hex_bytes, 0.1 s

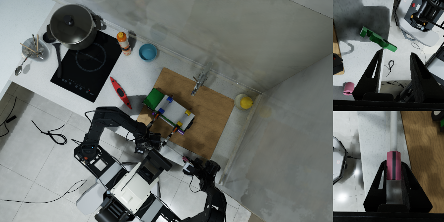R 120 1402 -55, -55 62 56, 57 -20 79, 18. L -119 1378 21, 0 98 -19, -32 -18 -93, 36. Camera 1458, 1 99 16, 100 -1 0

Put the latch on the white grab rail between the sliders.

800800800800800800FFF7E480181580A7D47119ED
